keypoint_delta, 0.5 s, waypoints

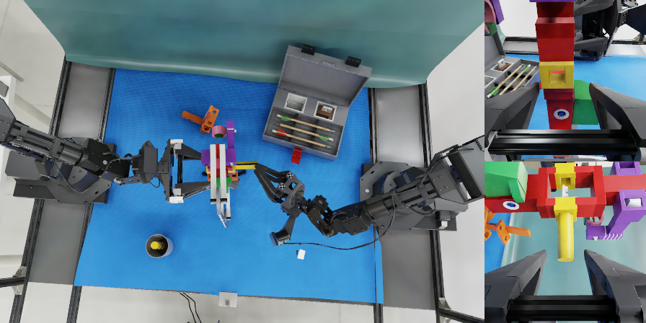R 49 798 184, -80 1 60, 1 -100 3, 38. L -73 817 188, 100 8 3, 3 1 -100, 51. Camera 1047, 1 97 25, 100 -1 0

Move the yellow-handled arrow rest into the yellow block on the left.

R492500508502496502502505502 L512501503501502500498503509
